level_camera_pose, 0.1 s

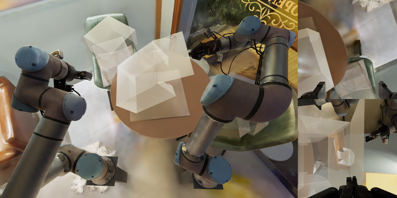R 186 612 631, -97 23 -8, -23 -97 -2, 3. L -343 598 464, 2 89 46, -100 0 5, 88. Camera 1015, -2 87 50, 100 2 0
R547653408403523492477403498003 L414649366502589546400500505088

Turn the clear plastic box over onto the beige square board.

R564664409402515492485401499000
